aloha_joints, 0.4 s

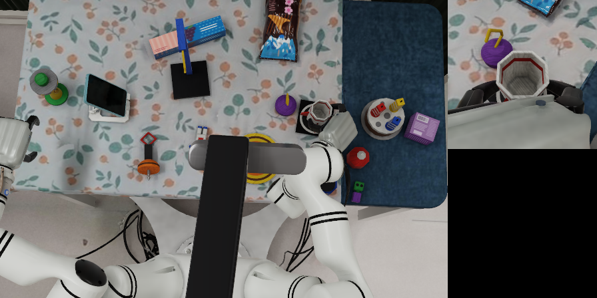R joints 96 -101 -18 -94 -131 -79 216, 452 -252 63, 55 43 -71, 61 -79 -1, 51, tips -3 67 131, -2 138 138, -12 91 82, -30 90 78, -49 95 76. L joints -37 -45 39 -108 74 90 2, 325 442 186, 24 -29 -93, 96 -7 26, 62, tips 16 57 135, 17 136 142, 22 87 83, 39 88 76, 57 95 71. Camera 70 -19 1449, 20 1 -98, 5 -100 0
[-0.647, -0.788, 0.678, -1.880, 1.294, 1.566, 0.028, 0.59, 0.016, 0.057, 0.135, 0.017, 0.136, 0.142, 0.022, 0.087, 0.083, 0.039, 0.088, 0.076, 0.057, 0.095, 0.071, 1.670, -1.764, -0.312, -1.644, -2.283, -1.374, 3.766, 0.49, -0.003, 0.067, 0.131, -0.002, 0.138, 0.138, -0.012, 0.091, 0.082, -0.030, 0.090, 0.078, -0.049, 0.095, 0.076]

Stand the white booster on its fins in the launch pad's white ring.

[-0.647, -0.789, 0.678, -1.879, 1.291, 1.562, 0.026, 0.65, 0.016, 0.057, 0.135, 0.017, 0.136, 0.142, 0.022, 0.087, 0.083, 0.039, 0.088, 0.076, 0.057, 0.095, 0.071, 1.662, -1.793, -0.315, -1.620, -2.286, -1.383, 3.777, 0.02, -0.003, 0.067, 0.131, -0.002, 0.138, 0.138, -0.012, 0.091, 0.082, -0.030, 0.090, 0.078, -0.049, 0.095, 0.076]
